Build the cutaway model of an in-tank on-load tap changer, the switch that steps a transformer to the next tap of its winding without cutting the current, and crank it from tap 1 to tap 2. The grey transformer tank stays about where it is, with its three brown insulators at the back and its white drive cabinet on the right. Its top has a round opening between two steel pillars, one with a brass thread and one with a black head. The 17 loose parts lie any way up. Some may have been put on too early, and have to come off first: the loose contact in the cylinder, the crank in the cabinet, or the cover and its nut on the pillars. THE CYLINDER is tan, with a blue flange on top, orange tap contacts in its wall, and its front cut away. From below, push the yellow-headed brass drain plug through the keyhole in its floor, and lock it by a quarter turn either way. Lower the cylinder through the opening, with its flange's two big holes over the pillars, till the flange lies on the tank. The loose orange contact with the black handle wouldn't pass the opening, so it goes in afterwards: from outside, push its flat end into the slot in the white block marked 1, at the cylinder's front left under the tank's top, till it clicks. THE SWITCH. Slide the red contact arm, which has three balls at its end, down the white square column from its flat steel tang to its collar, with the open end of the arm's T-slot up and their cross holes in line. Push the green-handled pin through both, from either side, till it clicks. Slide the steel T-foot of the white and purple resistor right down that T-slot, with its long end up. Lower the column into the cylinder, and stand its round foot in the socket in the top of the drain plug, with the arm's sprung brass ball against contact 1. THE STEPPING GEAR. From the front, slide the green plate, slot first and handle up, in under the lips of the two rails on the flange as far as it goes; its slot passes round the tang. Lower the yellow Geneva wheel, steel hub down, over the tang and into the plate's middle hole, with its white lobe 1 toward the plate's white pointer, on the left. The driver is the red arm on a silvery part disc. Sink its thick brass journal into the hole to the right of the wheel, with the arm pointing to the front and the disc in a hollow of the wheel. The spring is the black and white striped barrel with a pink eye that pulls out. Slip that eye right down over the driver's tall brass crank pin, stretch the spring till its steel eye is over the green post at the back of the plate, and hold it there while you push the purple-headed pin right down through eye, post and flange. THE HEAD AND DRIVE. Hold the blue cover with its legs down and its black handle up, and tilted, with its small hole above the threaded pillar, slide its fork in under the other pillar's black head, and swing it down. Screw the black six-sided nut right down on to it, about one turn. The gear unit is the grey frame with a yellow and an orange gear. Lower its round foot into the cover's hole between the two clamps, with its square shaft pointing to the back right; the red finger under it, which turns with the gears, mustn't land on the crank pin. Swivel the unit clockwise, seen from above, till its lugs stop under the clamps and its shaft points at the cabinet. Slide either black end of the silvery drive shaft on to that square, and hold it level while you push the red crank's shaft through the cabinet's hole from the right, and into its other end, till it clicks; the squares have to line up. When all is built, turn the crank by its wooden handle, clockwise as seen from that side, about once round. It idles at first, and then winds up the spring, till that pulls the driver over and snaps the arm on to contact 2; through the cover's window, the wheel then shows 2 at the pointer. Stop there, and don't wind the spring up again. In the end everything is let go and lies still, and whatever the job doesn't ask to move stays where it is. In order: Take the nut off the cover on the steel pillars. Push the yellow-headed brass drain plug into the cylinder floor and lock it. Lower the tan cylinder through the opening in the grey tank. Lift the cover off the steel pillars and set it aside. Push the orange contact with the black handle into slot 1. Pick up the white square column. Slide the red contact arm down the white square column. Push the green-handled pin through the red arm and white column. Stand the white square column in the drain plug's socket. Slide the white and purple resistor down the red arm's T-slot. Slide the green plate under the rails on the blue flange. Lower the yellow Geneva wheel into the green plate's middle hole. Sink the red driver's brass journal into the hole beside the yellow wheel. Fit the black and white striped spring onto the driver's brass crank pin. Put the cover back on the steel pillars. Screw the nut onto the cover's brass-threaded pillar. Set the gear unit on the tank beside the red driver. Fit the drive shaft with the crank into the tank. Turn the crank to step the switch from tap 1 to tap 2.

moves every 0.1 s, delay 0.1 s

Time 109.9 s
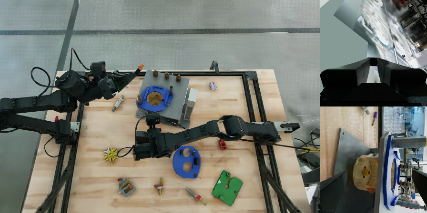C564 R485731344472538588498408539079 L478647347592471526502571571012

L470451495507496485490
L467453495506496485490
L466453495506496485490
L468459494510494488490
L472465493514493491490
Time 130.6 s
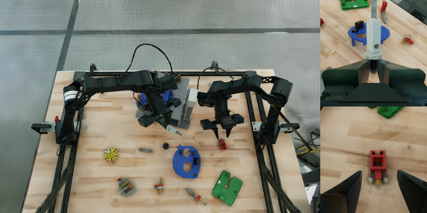C564 R570748325515570430402501481043 L506717323537569437423485438010

L501503498
hold
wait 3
R501506494
R502511489
R502511488
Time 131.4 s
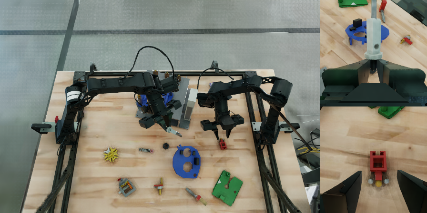C564 R571749323515570430402501480043 L506718323536568436424482438010

R502509491
R501507492
R501506494
R501504496
R501503497
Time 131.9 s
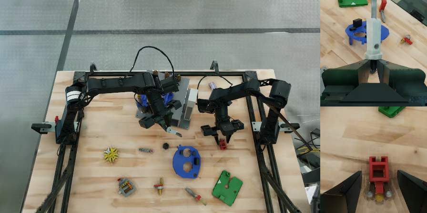C564 R571753319515570430402501480043 L506718323536568436424482438010

R500503496
R501503496
R501503497
R500503497
R500502498
